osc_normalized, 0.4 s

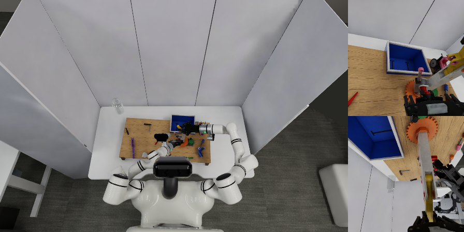R 410 -53 315, 20 91 -37, -98 21 -1, 14. L 374 -42 190, 59 -43 -68, -17 -89 42, 12. Camera -162 13 1510, 48 -2 -87, -1 -100 2

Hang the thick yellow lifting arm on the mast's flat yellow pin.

[0.000, 0.009, 0.000, -0.017, 0.007, -0.005, 1.00, -0.039, -0.031, -0.015, -0.021, 0.064, 0.030, 1.00]
